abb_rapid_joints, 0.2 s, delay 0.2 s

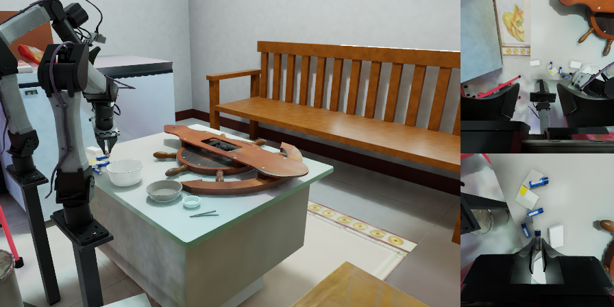R joints 48 95 65 -30 -14 -22, 228 70 84, 13 52 -84, 96 -27 -2, 14. L joints 12 85 111 -87 4 9, 273 283 319, 49 3 -87, 4 -100 -1, 87. Camera -278 -1086 513, 65 67 -35, 72 -69 0
T_ROB_R: MoveAbsJ [48.3,95.4,64.6,-29.7,-14.5,-21.6], vmax, fine, tool0;
T_ROB_R: g_MoveTo 13.6;
T_ROB_L: MoveAbsJ [12.1,85.0,111.1,-87.0,4.3,8.9], vmax, fine, tool0;
T_ROB_L: g_MoveTo 87.0;

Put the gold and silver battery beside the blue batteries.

T_ROB_R: MoveAbsJ [48.7,99.6,57.5,-18.7,-13.5,-22.5], vmax, fine, tool0;
T_ROB_R: g_MoveTo 0.0;
